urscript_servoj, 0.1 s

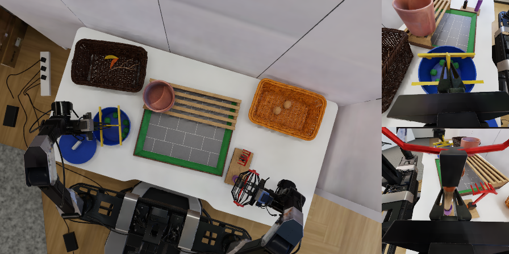R joints -20 123 -61 62 73 -124, 281 -269 158, 19 95 -24, 98 -20 1, 19. L joints 20 124 -66 32 -64 89, 354 296 123, 30 -85 -44, -94 -33 0, 4. Camera 395 -37 1415, 3 1 -100, 27 -96 0
servoj([-0.3444, 2.1409, -1.0696, 1.0819, 1.2716, -2.1655]) # right
rq_move(206) # right
servoj([0.3548, 2.1594, -1.1464, 0.5576, -1.1098, 1.5450]) # left
rq_move(245) # left

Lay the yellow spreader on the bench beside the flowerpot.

rq_move(255) # right
servoj([0.3491, 2.1485, -1.1461, 0.5581, -1.1099, 1.5379]) # left
rq_move(255) # left
